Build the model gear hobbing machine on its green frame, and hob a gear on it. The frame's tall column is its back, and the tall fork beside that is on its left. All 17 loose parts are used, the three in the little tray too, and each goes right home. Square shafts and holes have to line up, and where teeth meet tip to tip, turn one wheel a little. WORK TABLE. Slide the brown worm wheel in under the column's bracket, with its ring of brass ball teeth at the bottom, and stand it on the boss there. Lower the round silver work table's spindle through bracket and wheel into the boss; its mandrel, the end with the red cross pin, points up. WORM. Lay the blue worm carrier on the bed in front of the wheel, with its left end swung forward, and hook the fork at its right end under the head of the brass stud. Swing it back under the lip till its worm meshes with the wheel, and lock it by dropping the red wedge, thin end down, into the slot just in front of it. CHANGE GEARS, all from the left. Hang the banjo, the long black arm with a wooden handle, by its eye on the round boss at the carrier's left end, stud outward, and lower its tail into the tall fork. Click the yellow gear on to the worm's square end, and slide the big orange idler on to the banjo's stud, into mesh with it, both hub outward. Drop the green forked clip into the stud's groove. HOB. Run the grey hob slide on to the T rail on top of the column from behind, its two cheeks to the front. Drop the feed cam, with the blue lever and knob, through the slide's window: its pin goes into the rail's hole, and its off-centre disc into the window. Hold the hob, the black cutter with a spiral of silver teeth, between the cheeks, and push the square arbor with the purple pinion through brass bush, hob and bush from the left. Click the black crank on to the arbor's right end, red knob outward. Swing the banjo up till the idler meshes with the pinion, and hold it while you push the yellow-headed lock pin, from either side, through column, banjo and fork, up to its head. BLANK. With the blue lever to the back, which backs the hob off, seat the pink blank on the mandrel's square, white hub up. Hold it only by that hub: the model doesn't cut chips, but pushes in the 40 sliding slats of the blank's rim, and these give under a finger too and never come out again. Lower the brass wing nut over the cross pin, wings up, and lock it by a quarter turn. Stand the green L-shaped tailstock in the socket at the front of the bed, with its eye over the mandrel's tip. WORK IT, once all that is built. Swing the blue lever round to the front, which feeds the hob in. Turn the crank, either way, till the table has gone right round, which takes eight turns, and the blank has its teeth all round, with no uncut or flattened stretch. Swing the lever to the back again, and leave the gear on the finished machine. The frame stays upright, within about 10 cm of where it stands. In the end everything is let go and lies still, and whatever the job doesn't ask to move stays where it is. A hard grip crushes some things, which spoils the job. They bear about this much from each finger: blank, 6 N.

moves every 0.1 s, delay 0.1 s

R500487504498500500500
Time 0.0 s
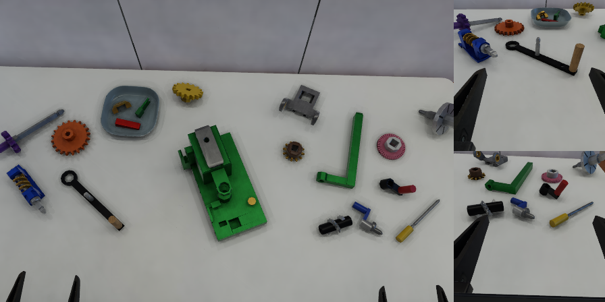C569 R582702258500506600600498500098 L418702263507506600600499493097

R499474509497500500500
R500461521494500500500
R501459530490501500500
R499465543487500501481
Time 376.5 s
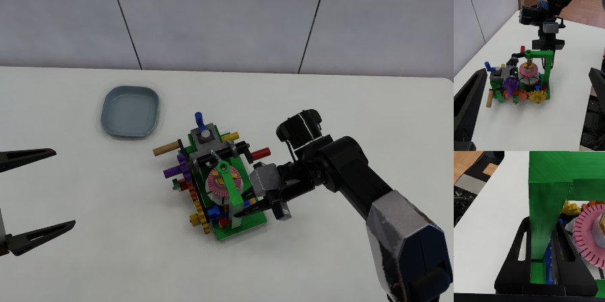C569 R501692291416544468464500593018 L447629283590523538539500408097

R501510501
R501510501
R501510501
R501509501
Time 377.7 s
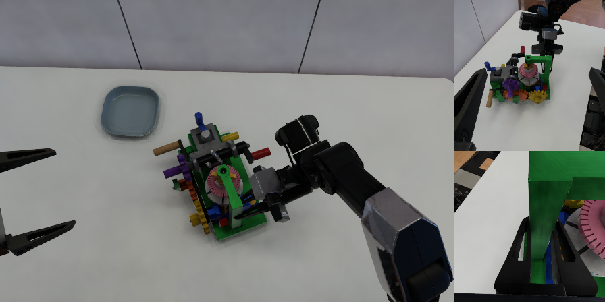C569 R501697291416544468464500593018 L447629283590523538539500408097

R501503500
R501502501
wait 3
R500501500500500500514
R500500500500500500511
R500500500500500501508
hold
hold
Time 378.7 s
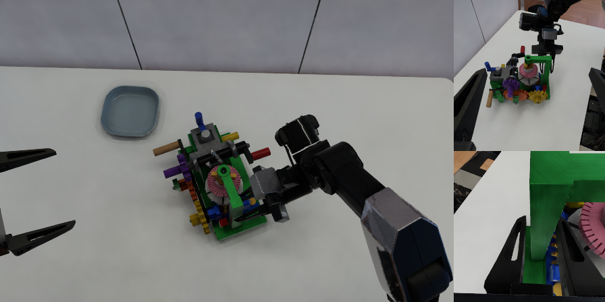C569 R501697291416544468464500593028 L447629283590523538539500408097

hold
R507497503
R513494505
R512494507
R510496508
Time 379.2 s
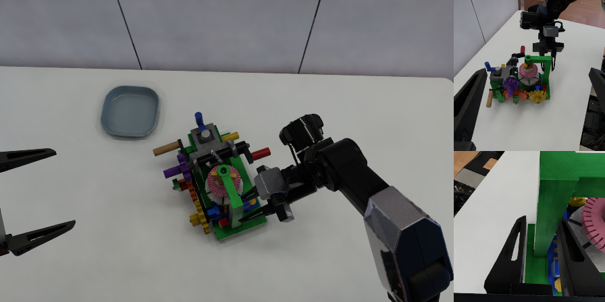C569 R504696291416544467463499593028 L447629283590523538539500408097

R510497506
R509497506
R508497506
R508497506
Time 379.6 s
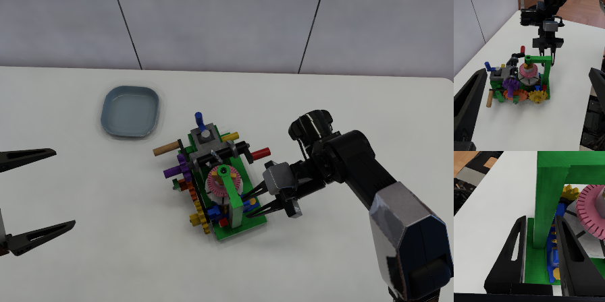C569 R507694292416544467464499593028 L447629283590523538539500408097

R508497505
R508497505
R505499504
R503500504
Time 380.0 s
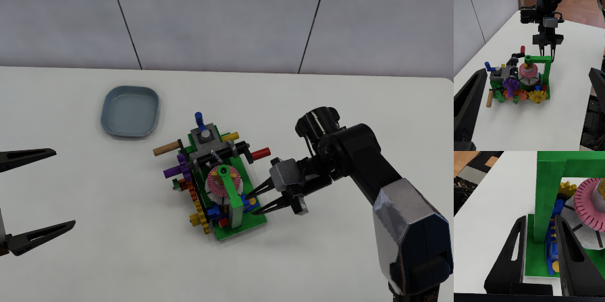C569 R509693293416544467464500593028 L447629283590523538539500408097

R501501502
hold
hold
hold
R506491508503500501500 L503509509499499501460
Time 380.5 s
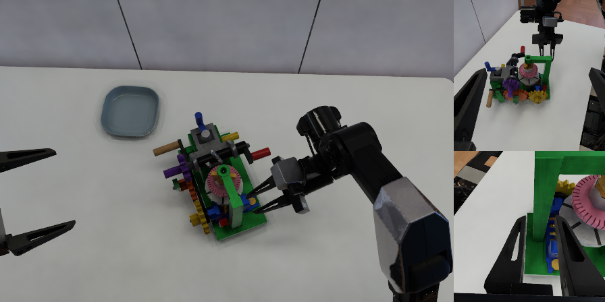C569 R510693294416544468464500593028 L447629283590523538539500408097

R511482515506500502500 L506517517498498503460
R514483523510502503500 L511525521496497504461
R516490527512502504500 L514526522497497504480
R514494522510502504500 L512521516498499503492
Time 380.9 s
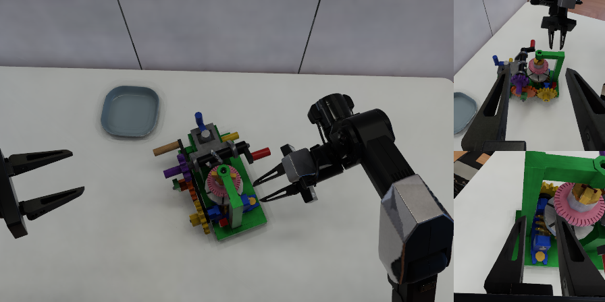C569 R513687299415544472463488592028 L450635291586528542544500410049

R513499521509502503518 L513521515498498502500
R512501520510502503518 L514524520498496502500
R512501520510502503510 L515526519497497502500
R512501519511502503500 L516526519497497502500
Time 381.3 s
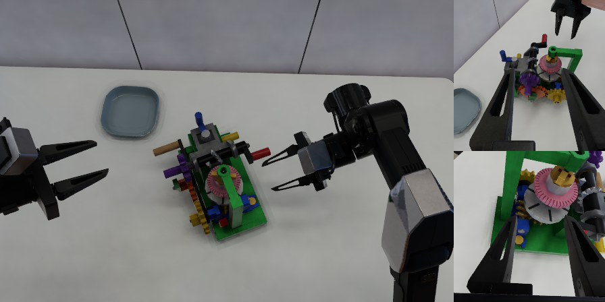C569 R518686306412543479466474590045 L454644299583531546549500413045

R512502519512502503500 L516527521497497503500
R512502517512502503500 L517528521497497503500
R511503516511501503500 L517529521497497503500
R511502516512501503500 L517529520497497503500
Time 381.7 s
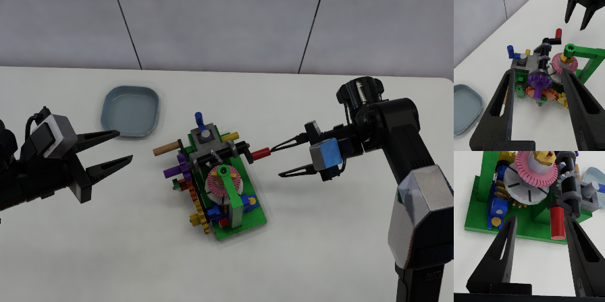C569 R522687313410542487468458585045 L460653308579536550554500416045

R510502517512502502500 L516528519496497503500
R505504513509502501500 L517529519497496503500
R500504510508501501500 L518530519497496503500
R496504507508500501500 L518530517497497503500
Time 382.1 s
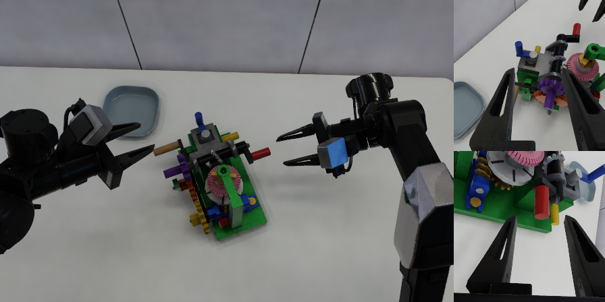C569 R524688319409540495471445578045 L466663316574540554559499420045

R497502503505500501500 L517530518497497503500
R498499499 L517529519497496504500
R499498498 L517528518497496504500
R499498499 L516524516497497502500
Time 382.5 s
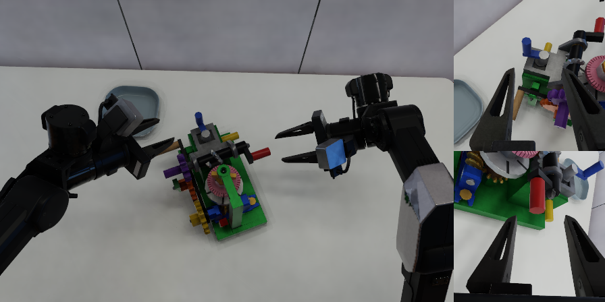C569 R524689321408540497472440575045 L472674324568545557564500423045

L513520513498498501500
L510516511499499502500
L508513508499499502500
L506509505
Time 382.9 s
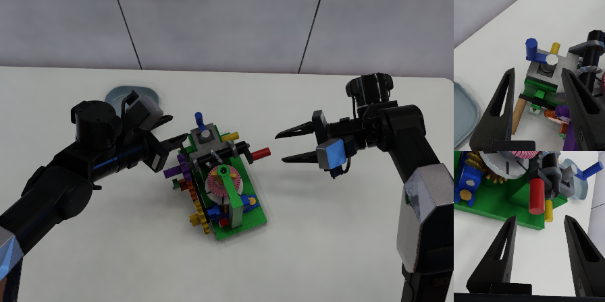C569 R524689321408539497472440575045 L476682329565549558566500425045

L505506504
L505504504
L505505505
L505506504
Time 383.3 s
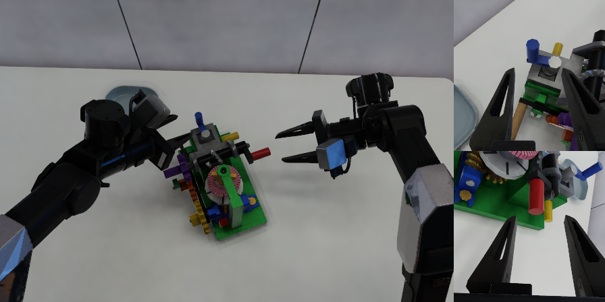C569 R524689321408539497472440575045 L478684331565549558567500425045

L505505505499499500500
L505504504
L504502503
L502501501
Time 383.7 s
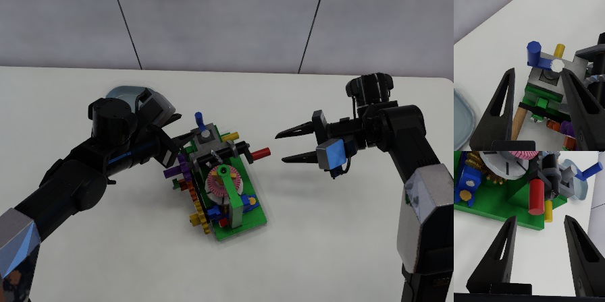C569 R524689321408539497472440575045 L480686332564550558567499426045

hold
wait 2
L506502506
L510505511
L510506510
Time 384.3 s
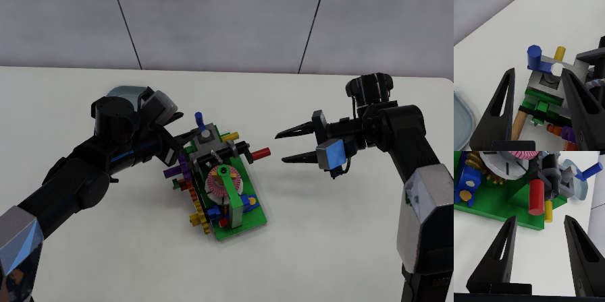C569 R524689321408539497472440575045 L481686334564550558567499426045

L508507508
L508505507
L507503506
L506504504
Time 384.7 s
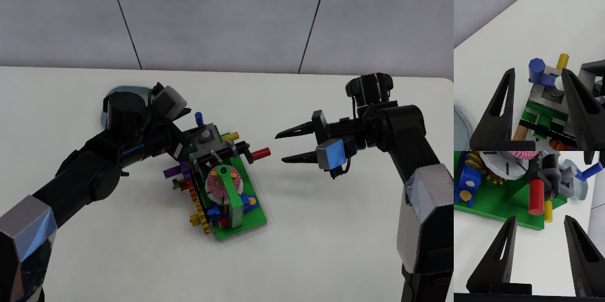C569 R524689321408539497472440575045 L484689337564550558567499426045

L505503505
L505503505
L505504505
L504503504
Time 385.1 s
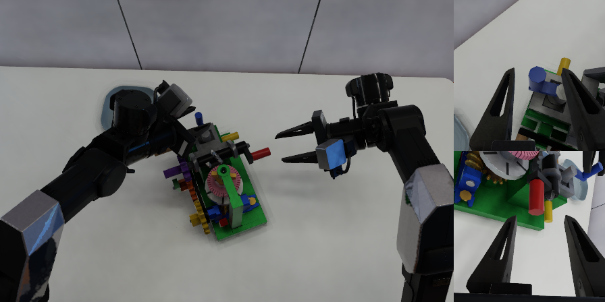C569 R524689321408539497472440575045 L486690339564550558567499426045

L503502502500501500460
L501500501501501500460
L500500500500500501470
L500500500500500500487
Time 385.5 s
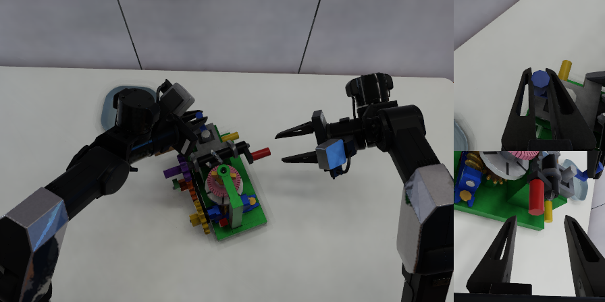C569 R524689321408539497472440575045 L487691340564550558567499426014

L500499500500500500487
L500500500500500500487
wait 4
L496500497500500500507
L491500494
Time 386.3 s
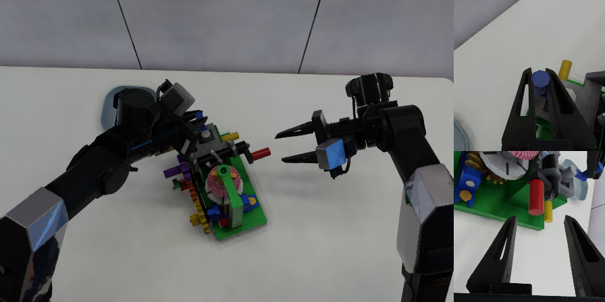C569 R524689321408539497472440575045 L487691340564550558567499426014

L490499492
L491499489
L494499488
L496499486
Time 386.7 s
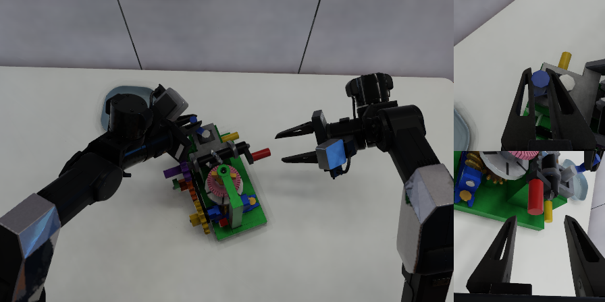C569 R524689321408539497472440575045 L484691337564550558567500426015

L498499486
L500499486
L504499486
L506499487
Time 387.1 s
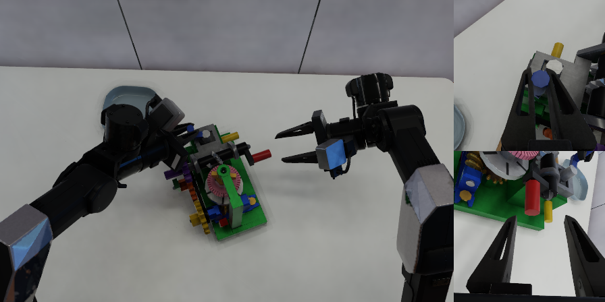C569 R524689321408539497472440575045 L483691332564550558567500426015

L508499487
L510499488
L512499490
L514499492
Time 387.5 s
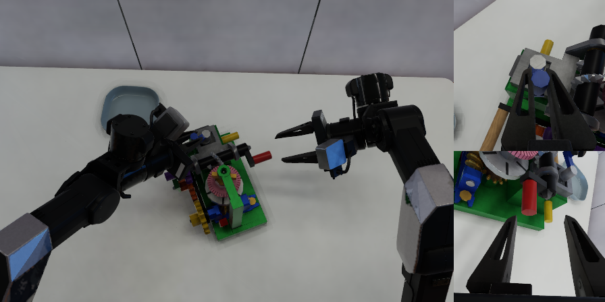C569 R524689321408539497472440575045 L485691328564550559568500426015

L510499495
L509499497
L509499499
L510499498
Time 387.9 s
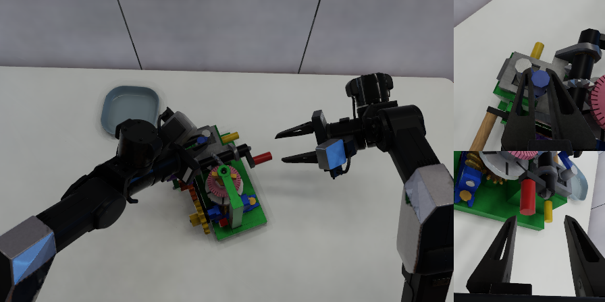C569 R524689321408539497472440575045 L488691326564550559568500426015

L509501499
L509500501
L509500502
L507500502
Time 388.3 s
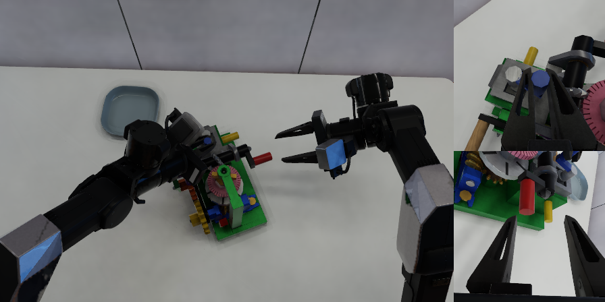C569 R524689321408539497472440575045 L492691326564550558567500426015

L504500501
hold
hold
hold
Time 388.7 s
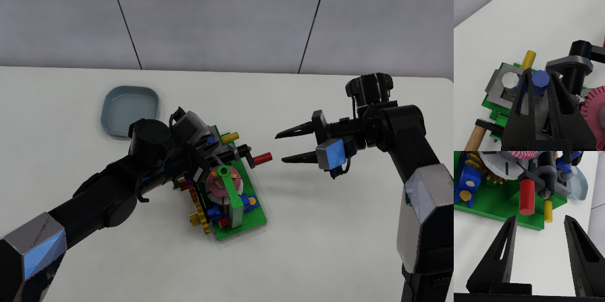C569 R524689321408539497472440575045 L493691326565550558567500426015

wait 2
R495506497
R489511493
R491508492
R490504492
R490504494501500499500
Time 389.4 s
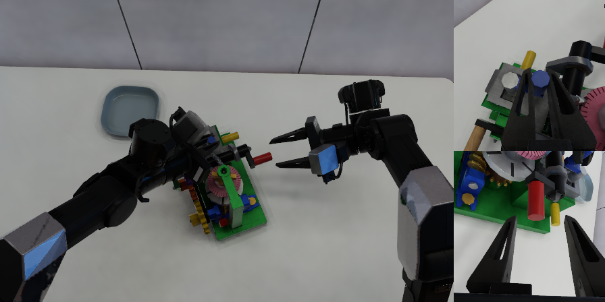C569 R521692320408539497473441576045 L493691326564550558567500426015

R491505494
R492503495
R492502497
R492503498
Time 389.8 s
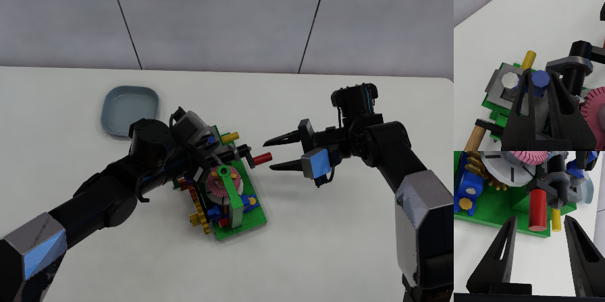C569 R518694319408540498472440575045 L493691326564550558567500426015

R494503498
R494503498
R493503499
R492503499
